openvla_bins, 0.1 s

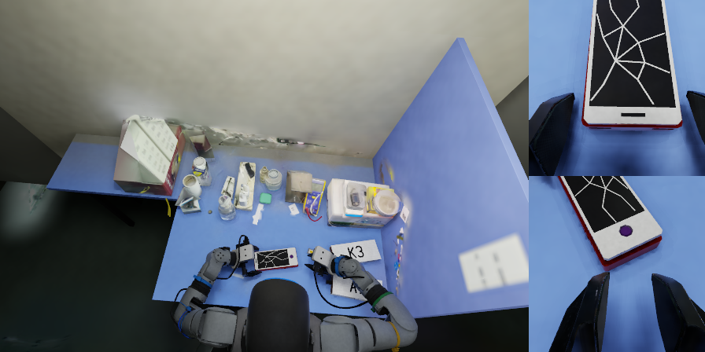R 158 301 944, -70 7 71, 38 -80 45, 30. L -25 311 975, 81 22 55, 13 84 -53, 81. Camera 1026, 2 -50 -87

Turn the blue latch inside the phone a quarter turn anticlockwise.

129 129 128 128 128 131 93 132 126 125 119 117 132 254
